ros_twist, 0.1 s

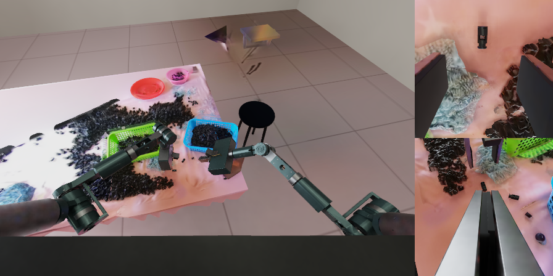R 515 21 194, 20 76 -61, 97 -25 0, 0. L 552 189 89, -1 1 -100, -100 -4 1, 44. Base. Camera 109 1 911, 59 0 -80, 0 -100 0

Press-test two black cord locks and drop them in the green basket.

right_twist: {linear: {x: 0.000, y: 0.000, z: 0.000}, angular: {x: 0.00, y: 0.00, z: 0.00}}
right_gripper: {position: 0.000}
left_twist: {linear: {x: 0.014, y: -0.019, z: -0.061}, angular: {x: -0.05, y: -0.06, z: -0.01}}
left_gripper: {position: 0.025}
cmd_vel: {linear: {x: 0.000, y: 0.000}, angular: {z: 0.00}}
